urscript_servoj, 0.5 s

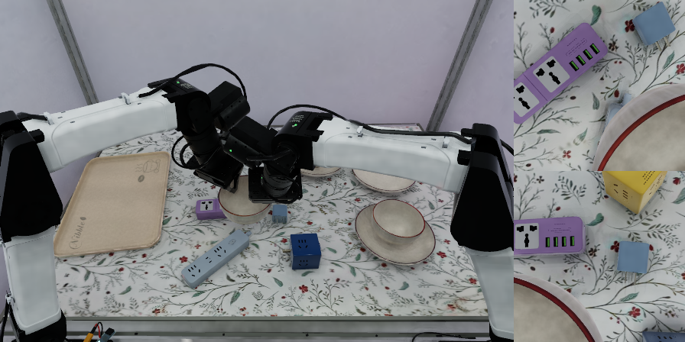R joints 63 121 113 -62 22 55, 281 2 158, 48 10 -87, 8 -99 -8, 6. L joints -46 111 104 -68 -1 -12, 300 98 170, 20 -17 -96, -55 -83 3, 40. Camera -199 12 654, 75 3 -66, 1 -100 -2
servoj([1.0949, 2.1142, 1.9749, -1.0810, 0.3816, 0.9635]) # right
rq_move(240) # right
servoj([-0.7954, 1.9293, 1.8156, -1.1910, -0.0255, -0.2151]) # left
rq_move(146) # left

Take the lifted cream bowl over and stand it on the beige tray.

rq_move(255) # right
servoj([-0.7954, 1.9294, 1.8129, -1.1823, -0.0336, -0.2210]) # left
